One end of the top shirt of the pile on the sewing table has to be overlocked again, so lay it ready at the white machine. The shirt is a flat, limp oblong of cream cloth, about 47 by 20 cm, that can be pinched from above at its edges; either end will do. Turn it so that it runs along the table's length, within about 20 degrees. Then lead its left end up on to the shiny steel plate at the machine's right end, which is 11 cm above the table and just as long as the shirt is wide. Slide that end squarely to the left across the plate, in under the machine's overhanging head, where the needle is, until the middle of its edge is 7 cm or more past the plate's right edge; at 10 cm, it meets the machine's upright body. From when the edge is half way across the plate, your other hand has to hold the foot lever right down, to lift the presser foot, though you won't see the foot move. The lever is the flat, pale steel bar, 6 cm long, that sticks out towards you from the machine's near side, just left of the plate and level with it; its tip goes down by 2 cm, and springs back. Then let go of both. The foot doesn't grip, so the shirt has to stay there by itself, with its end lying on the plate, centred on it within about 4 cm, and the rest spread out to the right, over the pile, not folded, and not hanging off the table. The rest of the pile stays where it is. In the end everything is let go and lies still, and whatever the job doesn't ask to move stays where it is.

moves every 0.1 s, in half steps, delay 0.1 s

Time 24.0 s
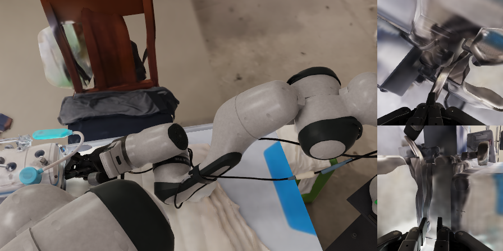C554 R415721366411545496455411498020e572656370 L415734330463585537572501569000e472589268

R501504499 L500524503496502496500
R501504499 L500524503496502496500
R501504499 L500524503496502496500
R501504499 L500524503496502496500
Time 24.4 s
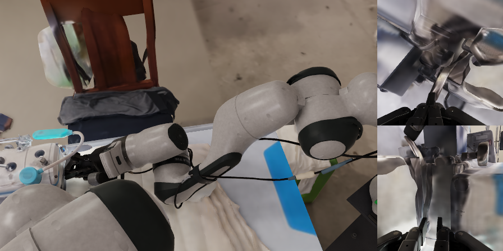C554 R415721366411545496455411498020e572656370 L415734330463585537572501569000e472589268

L500524503496502496500
L500524503496502496500
L500524503496502496500
L500524503496502496500
L500524503496502496500
L500524503496502496500
L500524503496502496500
L500524503496502496500
L500524503496502496500
L500524503496502496500
L500524503496502496500
L500524503496502496500
L500524503496502496500
L500524503496502496500
R511496500 L500524503496502496500
R523492500 L500524503496502496500
R538488502 L500524503496502496500
